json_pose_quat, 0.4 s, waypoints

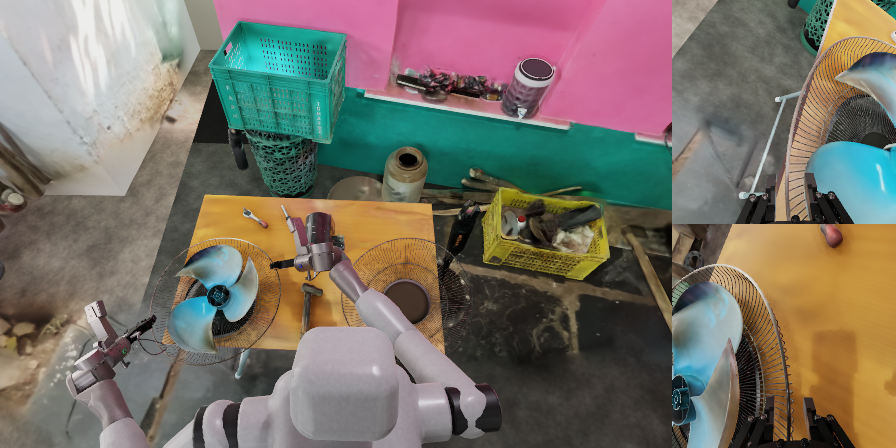R 522 187 88, 28 64 -72, 31 -77 -56, 27. L 363 591 85, 72 -14 -68, 21 -89 41, 27. Camera -83 10 1318, 52 -2 -85, -7 -100 -1
{"right": {"position": [0.522, 0.187, 0.088], "rotation": [0.325, -0.921, -0.102, -0.187], "gripper": 0.027}, "left": {"position": [0.363, 0.591, 0.085], "rotation": [0.151, 0.899, 0.181, 0.370], "gripper": 0.027}}

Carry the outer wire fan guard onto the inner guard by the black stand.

{"right": {"position": [0.517, 0.198, 0.073], "rotation": [0.323, -0.922, -0.103, -0.186], "gripper": 0.000}, "left": {"position": [0.365, 0.583, 0.066], "rotation": [0.153, 0.898, 0.182, 0.371], "gripper": 0.000}}
